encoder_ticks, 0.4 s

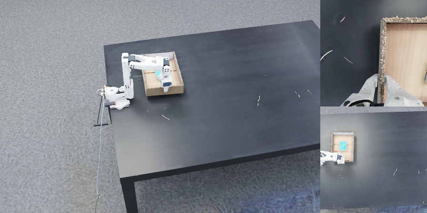R joints 7 2 14 77 -81, 186 -29 51, -1 1 -100, 1 100 1, 4. Camera 8 -932 1066, 11 63 -77, 99 -17 0
2128,2068,2205,2922,1126,4

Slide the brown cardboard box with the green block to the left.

1817,2199,2050,2934,825,0
